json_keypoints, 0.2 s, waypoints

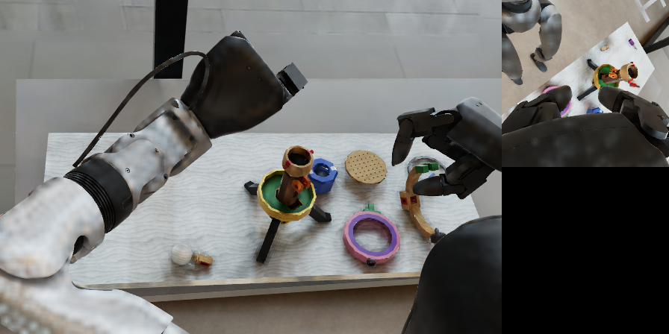R 298 -96 219, -18 67 -72, 57 66 48, 31, tips -21 80 124, -19 118 116, -53 60 56. L 362 76 278, 73 -35 -59, 6 -82 57, 5, tips 0 77 124, -1 88 127, 42 40 58. Camera -135 202 780, 61 -16 -78, -8 -99 14
{"right": {"points": [320.1, -176.7, 304.5, 284.0, -112.6, 206.4, 313.0, -79.1, 230.7], "thumb": [-20.5, 80.0, 123.9], "index": [-19.2, 118.1, 116.1], "middle": [-53.4, 59.9, 56.5]}, "left": {"points": [274.9, 118.7, 348.7, 362.9, 65.9, 285.1, 361.4, 86.3, 271.0], "thumb": [0.3, 76.6, 124.3], "index": [-0.9, 88.0, 127.0], "middle": [42.3, 40.4, 58.4]}}

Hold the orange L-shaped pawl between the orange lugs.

{"right": {"points": [323.9, -178.0, 294.1, 282.8, -95.7, 213.6, 312.3, -69.4, 239.2], "thumb": [-20.6, 79.8, 124.0], "index": [-19.3, 118.2, 116.2], "middle": [-53.3, 59.9, 56.4]}, "left": {"points": [255.9, 119.0, 345.2, 344.1, 55.5, 293.2, 343.5, 69.5, 279.0], "thumb": [0.3, 76.5, 124.3], "index": [-0.8, 88.2, 127.1]}}
